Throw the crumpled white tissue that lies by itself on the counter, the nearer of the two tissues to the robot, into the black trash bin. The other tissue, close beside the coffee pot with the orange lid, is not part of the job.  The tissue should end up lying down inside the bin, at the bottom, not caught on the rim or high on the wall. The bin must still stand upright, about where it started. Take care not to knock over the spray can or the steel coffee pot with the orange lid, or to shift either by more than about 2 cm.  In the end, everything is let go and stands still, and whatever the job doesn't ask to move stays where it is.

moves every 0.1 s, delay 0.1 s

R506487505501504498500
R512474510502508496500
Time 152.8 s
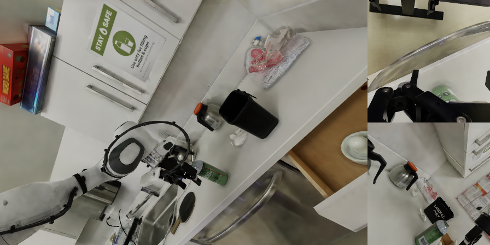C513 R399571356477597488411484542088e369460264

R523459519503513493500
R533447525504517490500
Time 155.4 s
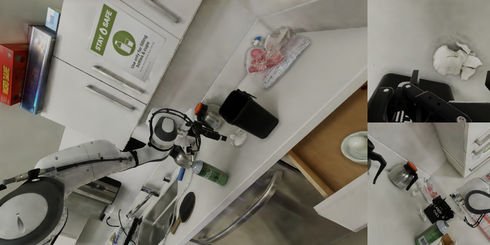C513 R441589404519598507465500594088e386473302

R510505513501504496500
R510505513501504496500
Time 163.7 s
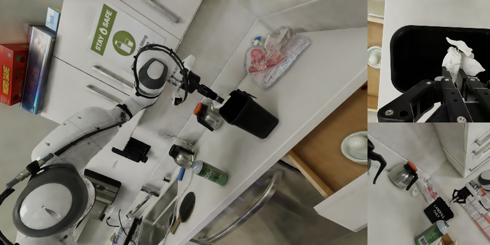C513 R475559401501600501483499599014e400482307

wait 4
R502513500500501500490
R505526501
R505541501
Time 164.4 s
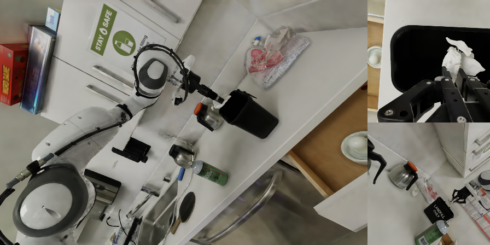C513 R476560401500600500484500599014e400482308

R505551502
R503542501
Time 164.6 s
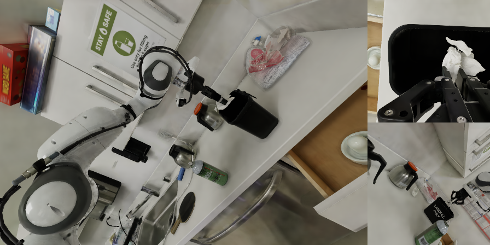C513 R476565401500600499484501599014e401484309

R502542501501501500490
R501541500
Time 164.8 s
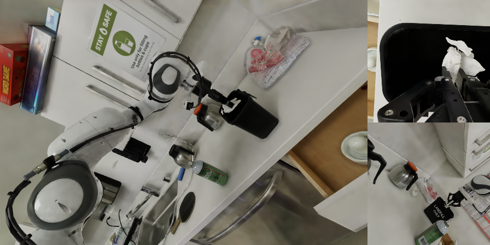C513 R477572401500600499484501599014e402485310

R500532500
R499537500
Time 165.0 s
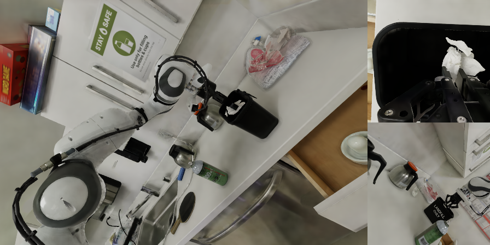C513 R477578401500600498484502599014e403487311

R499541500502502500490
R499533500502502500490
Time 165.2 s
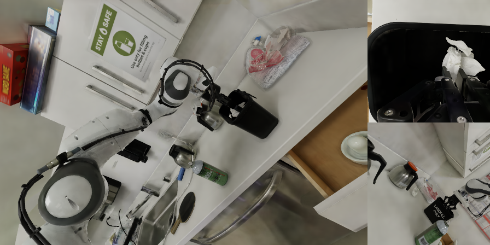C513 R478583401500600498484502599014e403488312

R498534501502502500490
R498534501503502500490
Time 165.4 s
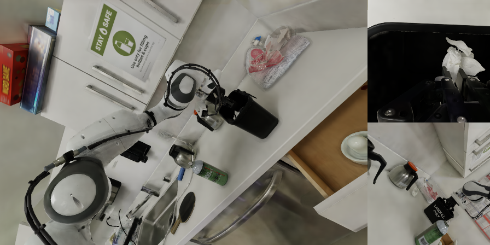C513 R478588401501600498484502599014e404489313

R498532501503502500490
R497530501503502501490
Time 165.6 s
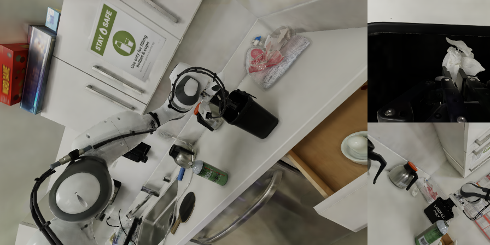C513 R478593401501600498484502599014e405491314

R497520501502502501537
R497511501502502501537
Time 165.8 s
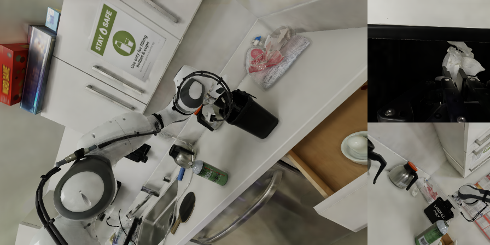C513 R478597401501600498484502599014e405492315

R497505502503501500537
R498502502503501500527
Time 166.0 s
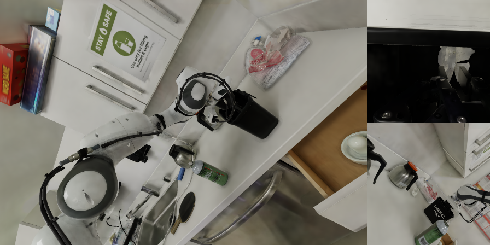C513 R478598401500600498485502599028e405493315

R497501502503501500519
R497502500502501501510
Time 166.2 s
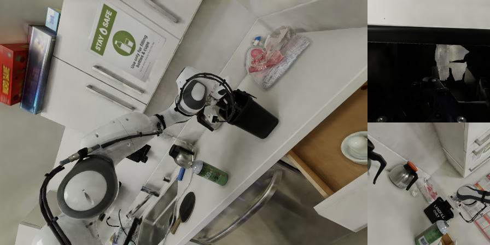C513 R478599401501600499485501599045e405493315

R497501499
R497499498
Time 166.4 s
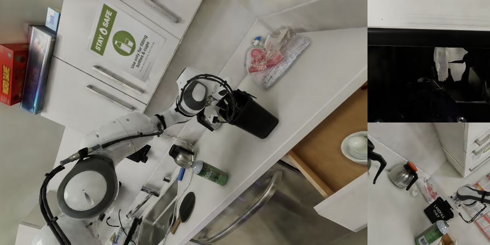C513 R478599402501600500485500599051e405493315

R498498498
R498497498
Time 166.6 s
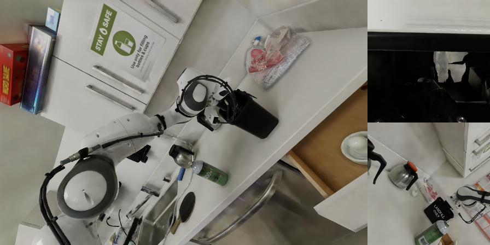C513 R478600402500600500486500599051e405493315

R499497499
R499498499
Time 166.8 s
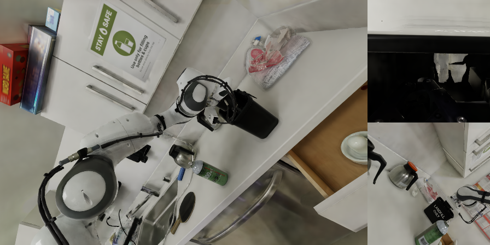C513 R477599401500600500486500599051e405492315

hold
hold
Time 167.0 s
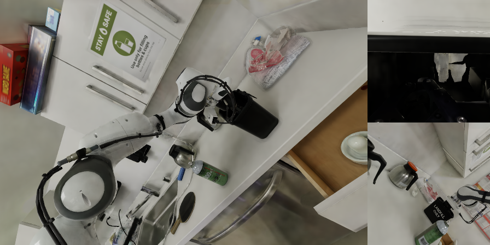C513 R477599401500600500486500599051e405492314

R500486500
R500471501
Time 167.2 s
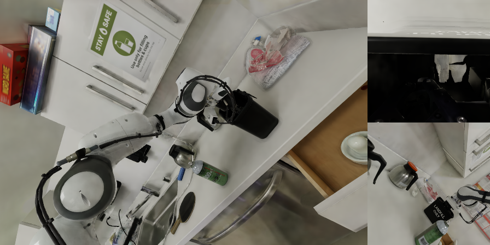C513 R477599401500600500486500599051e405491314

R500452500
R499438499
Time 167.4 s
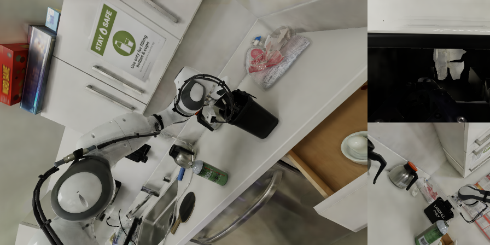C513 R477595401501600501486499599051e404490313

R500431499
R501429499
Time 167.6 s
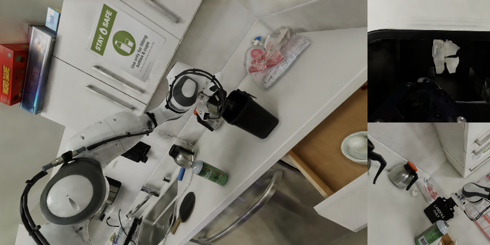C513 R477586401500600502486498599051e403487311

R502432499498500500520
R504434499498500500520
